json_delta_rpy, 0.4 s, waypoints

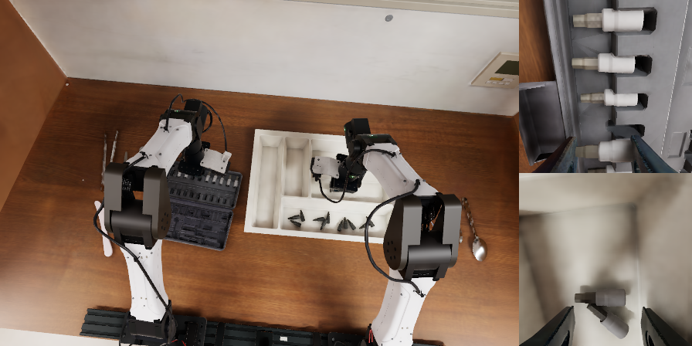R 431 -169 33, 5 12 -99, 99 -9 4, 43. L 427 240 38, -1 1 -100, -100 10 1, 34. Camera 58 35 845, 43 3 -90, 10 -99 2

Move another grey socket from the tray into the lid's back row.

{"right": {"position": {"x": -5.1, "y": 4.1, "z": -18.2}, "rotation": {"roll": -0.1, "pitch": 1.8, "yaw": 0.0}}, "left": {"position": {"x": -2.7, "y": -0.9, "z": -2.4}, "rotation": {"roll": 0.0, "pitch": 0.6, "yaw": 0.4}, "grip": 0.29}}
